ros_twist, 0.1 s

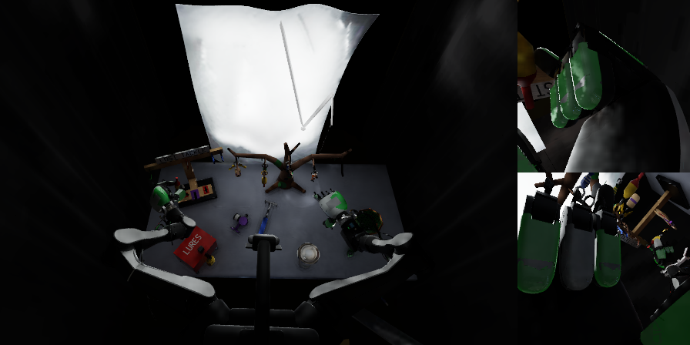R 416 -239 172, 17 62 -77, -81 -35 -46, 95, tips 33 134 68, 38 10 78, 23 75 5, 37 73 -8, 46 76 -27. L 486 377 214, 94 -30 -17, 33 93 14, 23, tips 22 -95 80, 22 -46 83, 17 -74 18, 35 -74 8, 51 -73 -3. Camera -157 2 1291, 56 2 -83, 4 -100 0

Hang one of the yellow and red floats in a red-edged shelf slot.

right_twist: {linear: {x: 0.000, y: 0.000, z: 0.000}, angular: {x: 0.00, y: 0.00, z: 0.00}}
right_gripper: {position: 0.095}
right_thumb: {thumb_x: 0.000, thumb_y: 0.000, thumb_z: 0.000}
right_index: {index_x: 0.000, index_y: 0.000, index_z: 0.000}
right_middle: {middle_x: 0.000, middle_y: 0.000, middle_z: 0.000}
right_ring: {ring_x: 0.000, ring_y: 0.000, ring_z: 0.000}
right_little: {little_x: 0.000, little_y: 0.000, little_z: 0.000}
left_twist: {linear: {x: 0.002, y: 0.002, z: -0.019}, angular: {x: -0.63, y: -0.23, z: 0.18}}
left_gripper: {position: 0.000}
left_thumb: {thumb_x: 0.000, thumb_y: 0.000, thumb_z: 0.000}
left_index: {index_x: 0.000, index_y: 0.000, index_z: 0.000}
left_middle: {middle_x: 0.000, middle_y: 0.000, middle_z: 0.000}
left_ring: {ring_x: 0.000, ring_y: 0.000, ring_z: 0.000}
left_little: {little_x: 0.000, little_y: 0.000, little_z: 0.000}
